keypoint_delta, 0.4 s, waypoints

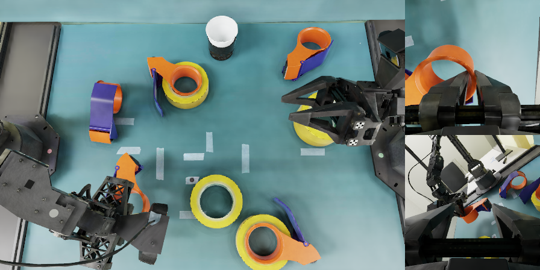R 136 434 169, -100 -1 2, 1 62 79, 54. L -183 590 -16, 5 100 -7, -19 -6 -98, 5. Camera 679, -4 96 28, 100 4 0

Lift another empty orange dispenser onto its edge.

R500500500500497497500503504 L490477535601465468604465456
